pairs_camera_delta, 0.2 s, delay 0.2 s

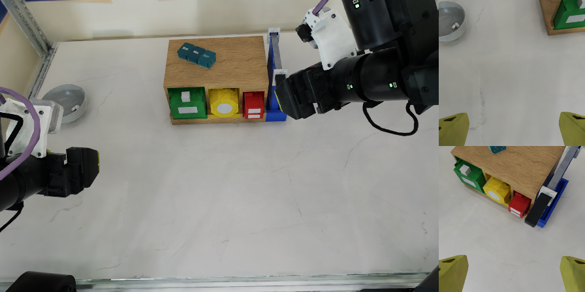R 136 -96 488, -34 -11 93, 86 -44 26, 70. L -248 18 500, 10 -21 97, 99 6 -9, 69. Camera 619, -5 -54 -84

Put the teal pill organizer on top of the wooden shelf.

R: position x=+13 y=+5 z=-14 rotation rx=+0.4 ry=+1.3 rz=+0.4 grip=+1 | L: position x=+0 y=+0 z=+0 grip=+1
